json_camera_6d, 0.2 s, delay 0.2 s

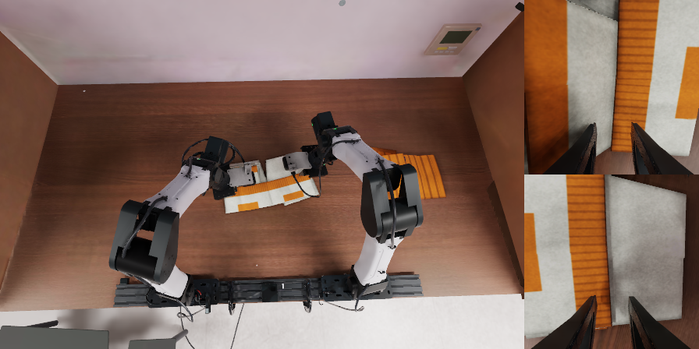R 131 -14 929, -35 34 87, -23 -94 27, 28. L -97 37 905, 25 20 95, 22 94 -26, 29. Camera 901, 1 -36 -93
{"right": {"position": [0.131, -0.014, 0.929], "rotation": [-0.906, 0.108, -0.408, -0.231, -0.935, 0.267], "gripper": 0.028}, "left": {"position": [-0.097, 0.037, 0.905], "rotation": [0.942, -0.275, -0.192, 0.222, 0.940, -0.259], "gripper": 0.029}}

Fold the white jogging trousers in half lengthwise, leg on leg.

{"right": {"position": [0.131, -0.005, 0.933], "rotation": [-0.905, 0.106, -0.412, -0.238, -0.929, 0.283], "gripper": 0.020}, "left": {"position": [-0.100, 0.047, 0.911], "rotation": [0.944, -0.277, -0.181, 0.222, 0.936, -0.273], "gripper": 0.020}}
